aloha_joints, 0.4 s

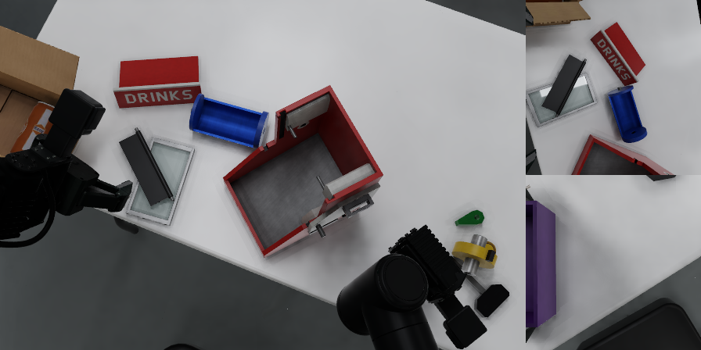R joints -29 -2 47 -65 -131 -69 -66, 404 -98 4, 0 0 -100, -88 48 0, 92. L joints 18 41 28 -132 67 83 16, 334 374 220, 49 -8 -87, -16 -99 0, 107. Camera 217 66 1075, 23 11 -97, 42 -91 0
[0.320, 0.724, 0.488, -2.297, 1.174, 1.457, 0.283, 1.00, -0.501, -0.027, 0.819, -1.130, -2.288, -1.200, -1.158, 0.86]

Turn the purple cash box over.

[0.320, 0.724, 0.488, -2.297, 1.174, 1.457, 0.283, 1.00, -0.506, -0.029, 0.824, -1.122, -2.297, -1.200, -1.147, 0.78]
